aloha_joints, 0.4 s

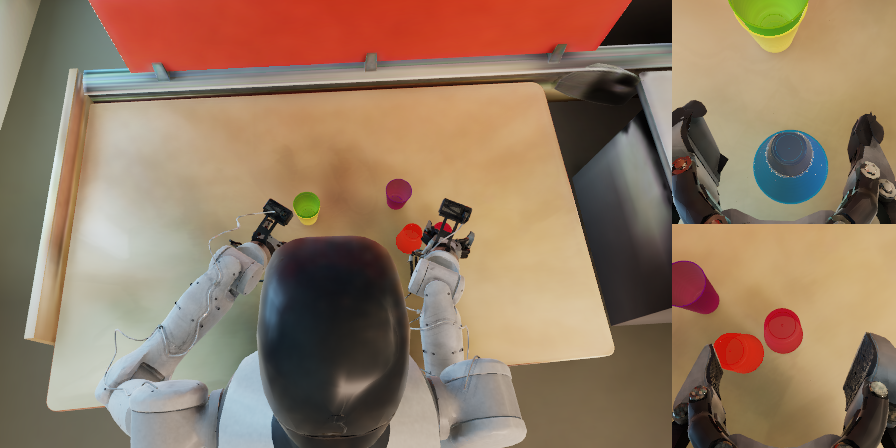R joints -95 -85 88 -130 -102 28 68, 408 -322 191, 70 -35 -62, -44 -90 0, 102. L joints 68 -57 -51 -108 56 8 -53, 439 94 121, 55 -39 -74, -57 -82 1, 101. Camera 6 -10 1323, 36 -2 -93, -6 -100 0
[1.178, -1.001, -0.882, -1.892, 0.969, 0.133, -0.929, 0.84, -1.655, -1.491, 1.541, -2.272, -1.777, 0.482, 1.193, 0.84]

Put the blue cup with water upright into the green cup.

[1.297, -0.922, -0.920, -2.012, 0.983, 0.171, -0.920, 0.85, -1.655, -1.491, 1.541, -2.272, -1.777, 0.482, 1.193, 0.85]
